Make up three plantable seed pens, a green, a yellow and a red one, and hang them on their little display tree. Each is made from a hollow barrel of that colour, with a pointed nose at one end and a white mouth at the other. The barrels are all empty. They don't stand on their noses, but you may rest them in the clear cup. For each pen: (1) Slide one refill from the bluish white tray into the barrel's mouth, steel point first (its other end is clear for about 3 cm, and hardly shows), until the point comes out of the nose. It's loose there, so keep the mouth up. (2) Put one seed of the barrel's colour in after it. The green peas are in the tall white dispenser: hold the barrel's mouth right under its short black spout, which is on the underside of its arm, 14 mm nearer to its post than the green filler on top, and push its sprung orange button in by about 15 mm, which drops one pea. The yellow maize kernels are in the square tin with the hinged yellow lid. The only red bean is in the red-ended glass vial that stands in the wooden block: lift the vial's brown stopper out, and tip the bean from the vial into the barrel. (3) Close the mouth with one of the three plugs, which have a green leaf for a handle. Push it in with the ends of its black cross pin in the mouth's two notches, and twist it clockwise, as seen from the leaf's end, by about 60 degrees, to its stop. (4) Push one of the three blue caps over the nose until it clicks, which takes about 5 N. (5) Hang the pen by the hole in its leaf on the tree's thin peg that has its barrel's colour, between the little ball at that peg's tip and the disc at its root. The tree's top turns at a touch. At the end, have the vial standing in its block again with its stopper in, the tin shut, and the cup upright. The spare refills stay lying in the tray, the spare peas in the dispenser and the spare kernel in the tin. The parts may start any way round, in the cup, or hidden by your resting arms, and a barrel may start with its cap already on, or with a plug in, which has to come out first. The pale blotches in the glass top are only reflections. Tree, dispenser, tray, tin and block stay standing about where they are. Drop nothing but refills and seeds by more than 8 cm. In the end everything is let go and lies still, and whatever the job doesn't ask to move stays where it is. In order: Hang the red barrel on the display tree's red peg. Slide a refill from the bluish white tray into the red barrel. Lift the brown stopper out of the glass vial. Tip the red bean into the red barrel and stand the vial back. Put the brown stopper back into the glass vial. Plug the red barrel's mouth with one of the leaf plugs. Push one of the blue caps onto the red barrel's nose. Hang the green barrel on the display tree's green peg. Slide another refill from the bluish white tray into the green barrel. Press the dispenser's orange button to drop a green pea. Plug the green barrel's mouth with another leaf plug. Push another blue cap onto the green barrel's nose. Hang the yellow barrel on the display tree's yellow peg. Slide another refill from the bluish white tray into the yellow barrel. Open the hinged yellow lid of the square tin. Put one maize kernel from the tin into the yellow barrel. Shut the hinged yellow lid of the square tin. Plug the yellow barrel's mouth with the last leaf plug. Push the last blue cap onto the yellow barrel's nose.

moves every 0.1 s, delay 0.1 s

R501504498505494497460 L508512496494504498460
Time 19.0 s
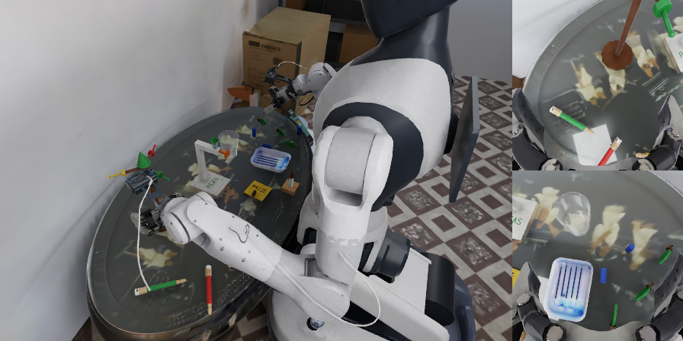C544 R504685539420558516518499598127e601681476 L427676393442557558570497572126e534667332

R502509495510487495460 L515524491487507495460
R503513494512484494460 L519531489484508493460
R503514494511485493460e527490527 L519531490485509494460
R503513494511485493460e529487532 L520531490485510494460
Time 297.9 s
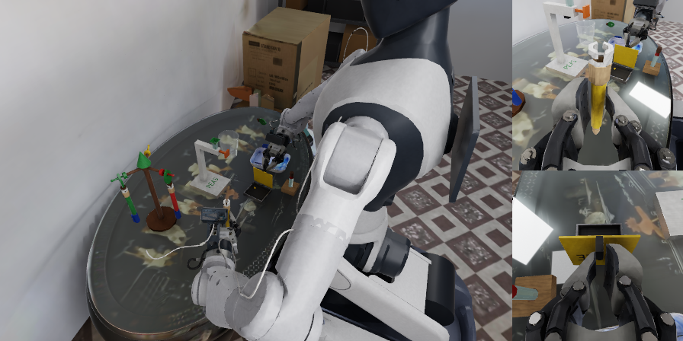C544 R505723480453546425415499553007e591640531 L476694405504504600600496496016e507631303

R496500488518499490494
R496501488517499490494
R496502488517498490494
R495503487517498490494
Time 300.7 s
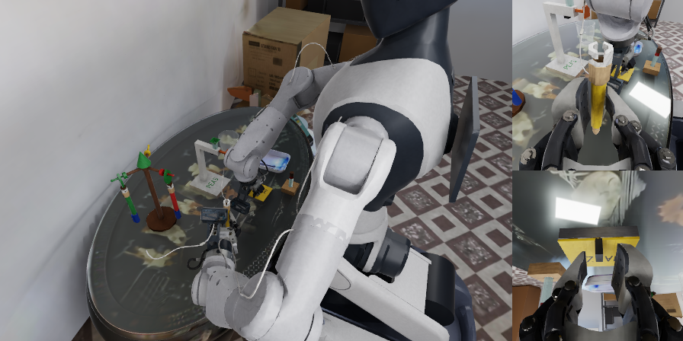C544 R496737463515594532413498549027e534638491 L476694405504504600600496496016e507631303

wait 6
R499486503500498500500
R497472506500496500500
R496477520500493501500
R499489531500490501500e502474522
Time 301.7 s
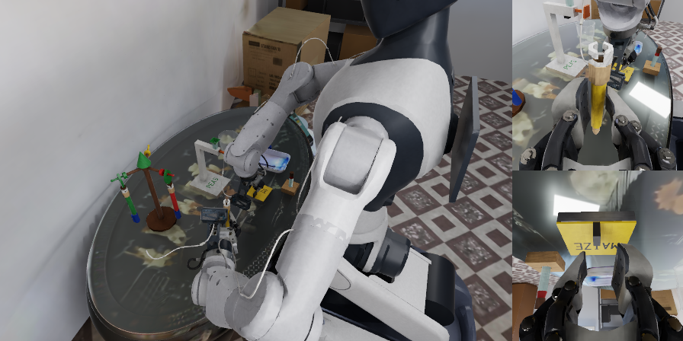C544 R496731466514594532411498545028e534634494 L476694405504504600600496496016e507631303

R503497539501490500500e503473523
R501496527502494501500
R502497526501494501500
R503498530499491500500
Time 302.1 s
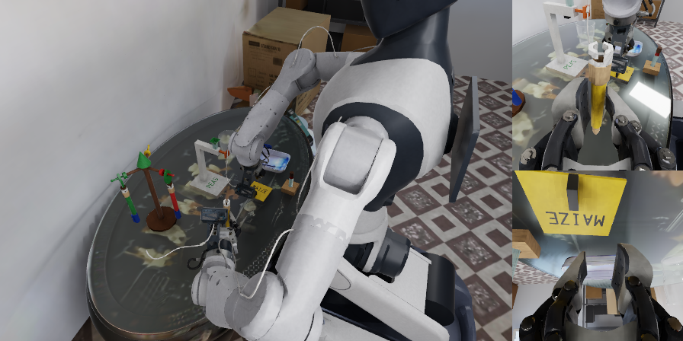C544 R496730477510594534406497535028e535627501 L476694405504504600600496496016e507631303

R504498540500491500500e509480520
R502498525501495500500e503483509
R502496526502493500500
R502497530500491500500
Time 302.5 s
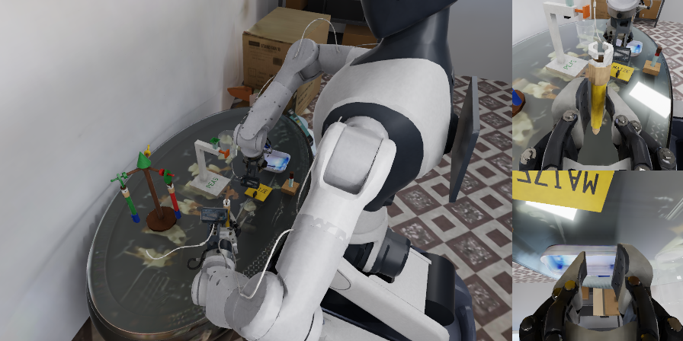C544 R497730489506594534403498524028e538621508 L476694405504504600600496496016e507631303

R504497539501491500500
R503498524501495500500
R503498523500494500500
R502498529500491500500
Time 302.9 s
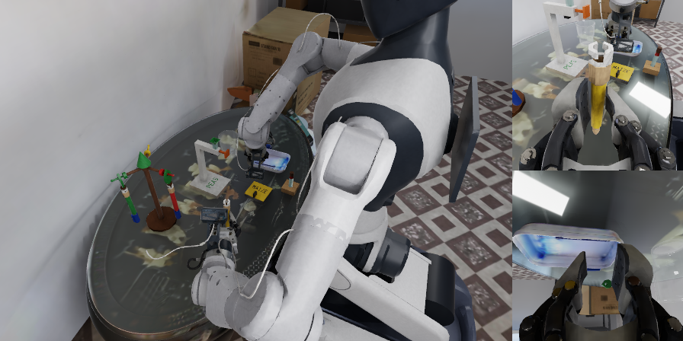C544 R497729500502594535401498513028e542618514 L476694405504504600600496496016e507631303

R504497540501491500500
R503498523500495500500e514499514
R504498524500495500500e515500514
R502499528500491500500
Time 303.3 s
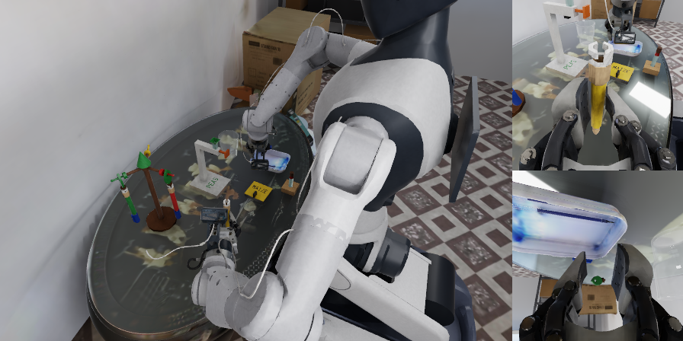C544 R498728512499594535400498502028e548616519 L476694405504504600600496496016e507631303

R505498537501491500500
R503498523501495500500
R503498524500495500500
R502498530500492500500
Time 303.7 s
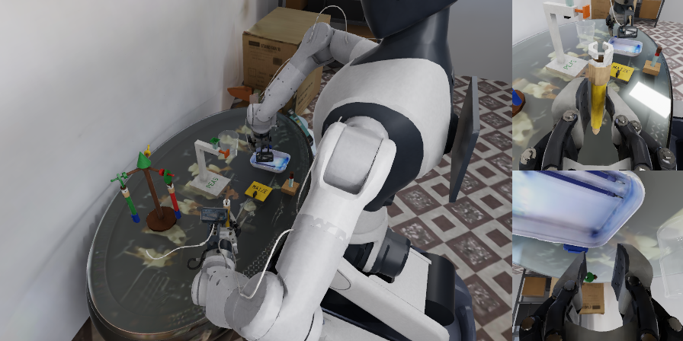C544 R499728522495593535400498491028e553614524 L476694405504504600600496496016e507631303

R505497541501492500500
R502497525501495500500
R502497525501495500500
R501498530501491501500
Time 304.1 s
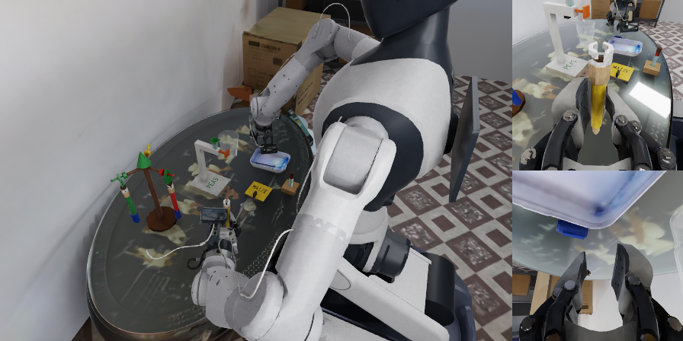C544 R500728534491593535402498480028e558612527 L476694405504504600600496496016e507631303

R505497542502491501500e508488505
R504497526501496500500e502489501
R503496527502495500500
R500497530501491500500
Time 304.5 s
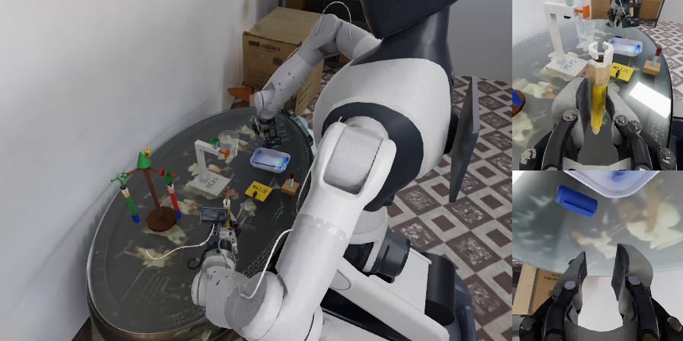C544 R501727545487593534405498470028e560609529 L476694405504504600600496496016e507631303

R504497541502491500500
R502497527501495500500
R503498526501495500500
R501498531501492501500
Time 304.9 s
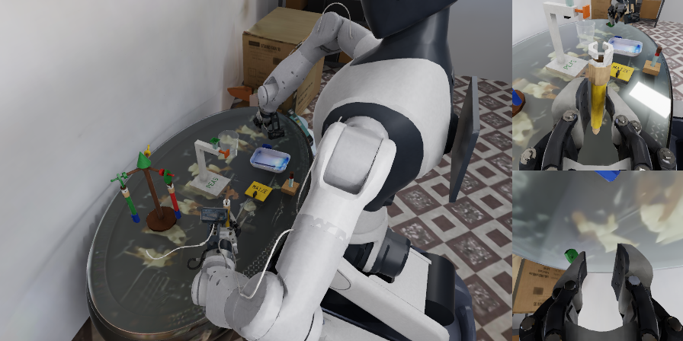C544 R502727557484593533409499459028e562608530 L476694405504504600600496496016e507631303

R504496541502491501500
R503497526502495500500
R503497526502495500500
R501498528501492500500
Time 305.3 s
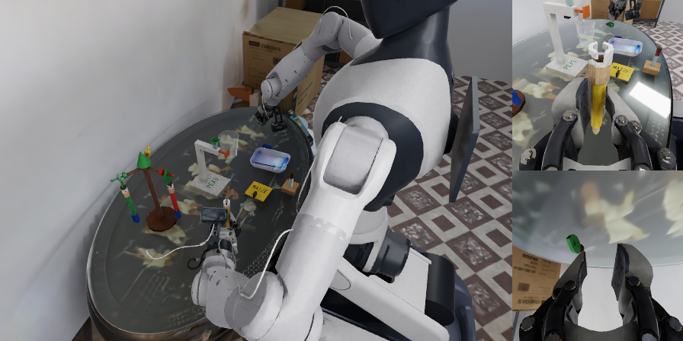C544 R502726568479592533414499450028e563608530 L476694405504504600600496496016e507631303

R504498534502493500500
R504499527502495500500
R504503520501496500500
R503506515501496500500
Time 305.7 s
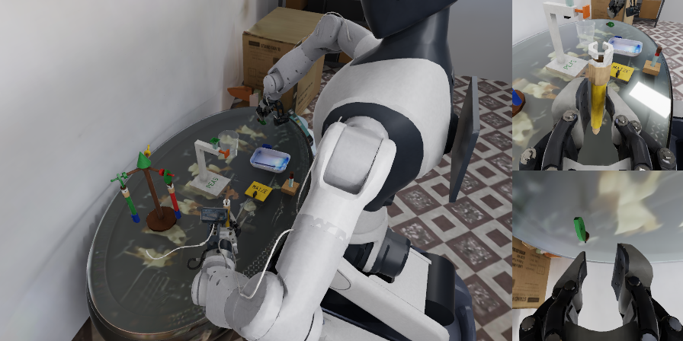C544 R503726579476592532419499442028e563609530 L476694405504504600600496496016e507631303

R503506513501497500500
R502505510
R501504508500498500500
R500504506
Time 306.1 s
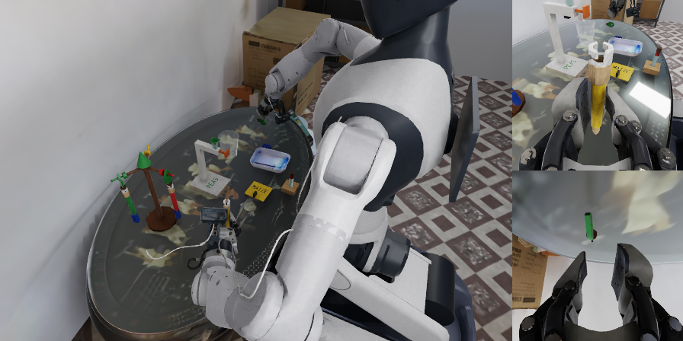C544 R504728583475591532421499439028e563612530 L476694405504504600600496496016e507631303

R500503506501498500500
R500503506501497500500
R500503506
R500502504
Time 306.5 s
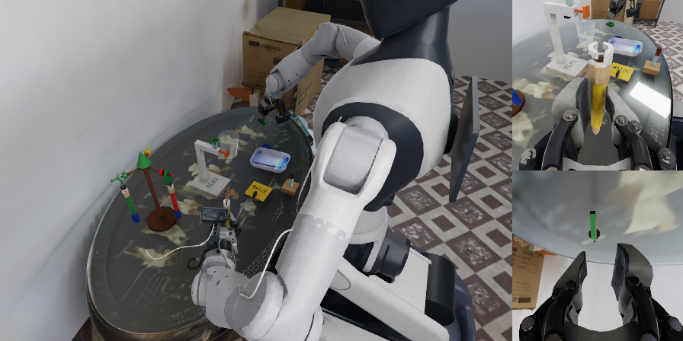C544 R504729586474591532423500437028e562614530 L476694405504504600600496496016e507631303

hold
hold
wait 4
R500510500
R501517501
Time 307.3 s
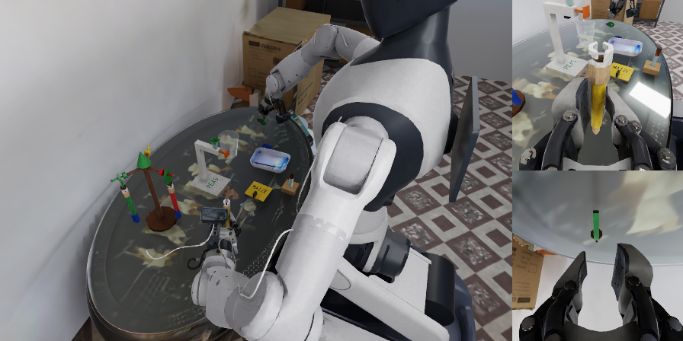C544 R504730587474591532423500436028e562616529 L476694405504504600600496496016e507631303

R502519500499501500500
R501511500
R500508501
R500509501
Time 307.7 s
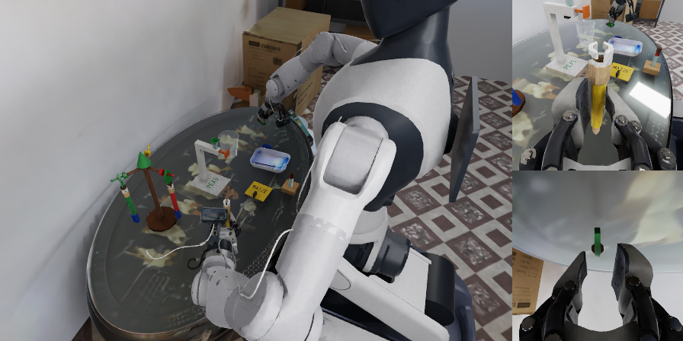C544 R504735587474591531423499437028e561622528 L476694405504504600600496496016e507631303

R501510500
R501508500
R500507500
R500507501500501500500
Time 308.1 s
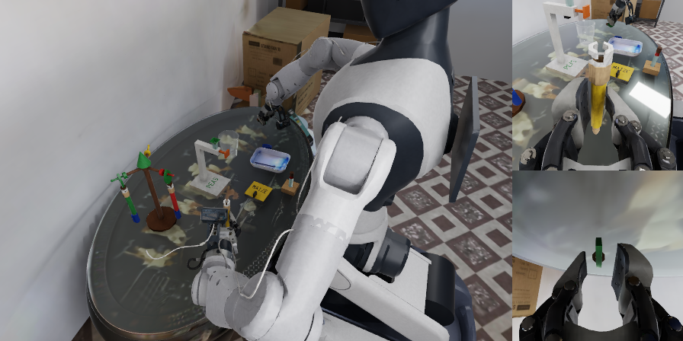C544 R504739587474591531423499437028e560625527 L476694405504504600600496496016e507631303

R500508500
R500505500
R500502500500501500472
R500500500500501501472
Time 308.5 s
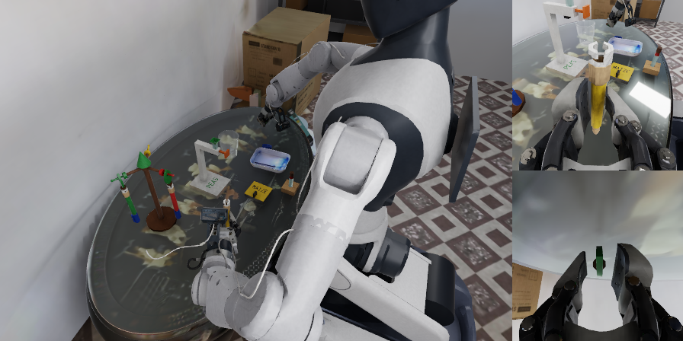C544 R504741587474591531422500437022e560628526 L476694405504504600600496496016e507631303

R500500500500500501484
R500500500500500500495
R501500500500500500495
R501500500500500500495
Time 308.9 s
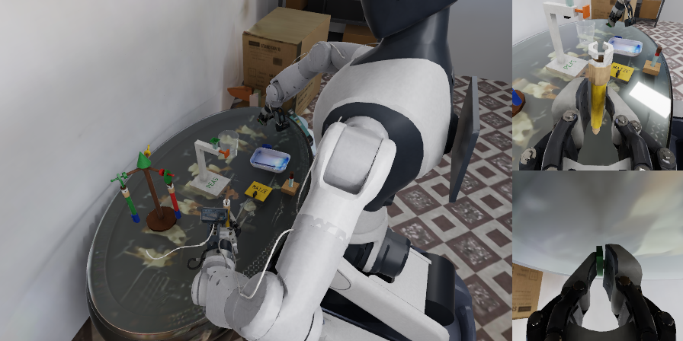C544 R504741587474591532422499437006e560627526 L476694405504504600600496496016e507632304

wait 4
R500486498499501500495 L502503514500504499490
R499472495498501500495 L505507529500507499490
R496463496498501501495 L505507536501508500490
R495470485495504501495 L504507535500508500490
R495478473492506502495 L503507535500508500490
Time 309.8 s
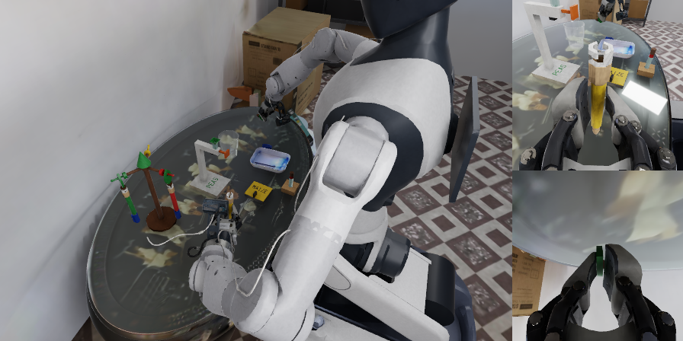C544 R504731585474592529421497439006e562617529 L478696416514504599599495486016e505638310

R493483466490506502495 L504506536500508500490
R492483467490506502495 L505507535500507500490
R491482467489506502495 L505507535500508500490
R492482466489506502495 L505508535500508500490
